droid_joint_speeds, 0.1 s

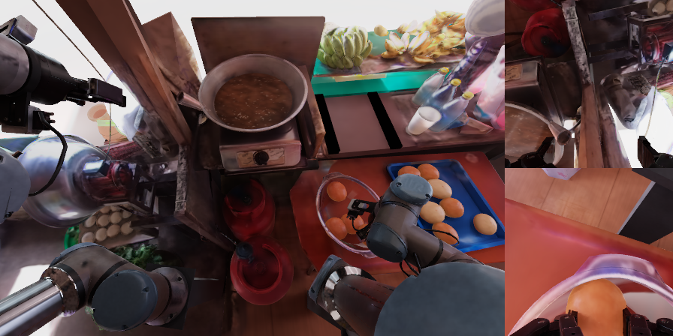R joints 60 -98 155 -142 -99 -59, 243 -337 72, -15 -8 -98, -50 87 1, 43. L joints 73 -127 111 -103 -81 -15, 374 371 513, 49 1 -87, -1 100 1, 88. Camera 73 2 843, 45 9 -89, 11 -99 -5

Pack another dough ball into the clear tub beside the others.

[-0.01, 0.28, 0.06, -0.34, 0.00, -0.01, 0.50, 0.00, 0.00, 0.00, 0.00, 0.00, 0.00, 0.00]
